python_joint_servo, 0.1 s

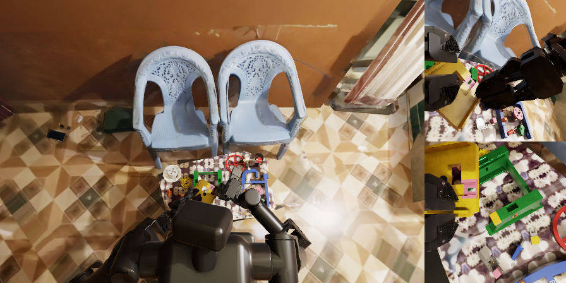R joints -8 -28 38 -115 -119 19 -82, 303 -35 146, 10 27 -96, -44 -85 -29, 5. L joints 33 44 -25 -131 -30 11 -7, 295 65 204, 68 -59 -43, -70 -34 -63, 18. Camera 35 -27 1405, 43 2 -90, 2 -100 -1
right.servo_j([-0.138, -0.483, 0.655, -2.003, -2.081, 0.330, -1.438])
right.gripper.move(0.005)
left.servo_j([0.574, 0.775, -0.443, -2.279, -0.516, 0.191, -0.114])
left.gripper.move(0.018)

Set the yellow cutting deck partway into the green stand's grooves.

right.servo_j([-0.304, -0.510, 0.785, -1.884, -2.191, 0.424, -1.486])
right.gripper.move(0.000)
